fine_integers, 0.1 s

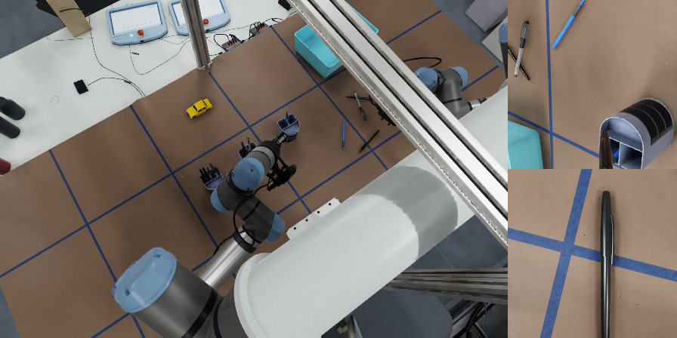R 254 -473 123, 0 0 -100, 98 22 0, 32. L 368 21 336, 33 -60 -73, 2 77 -64, 7. Camera 61 329 1361, 25 -17 -95, -56 -83 0
25385,-47260,12301,19654,24467,-38,3158,36785,2092,33556,-1405,26519,-9548,722

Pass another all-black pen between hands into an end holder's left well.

25385,-47260,12301,19663,24467,-28,3172,43718,-4481,26702,-521,27785,-5732,0
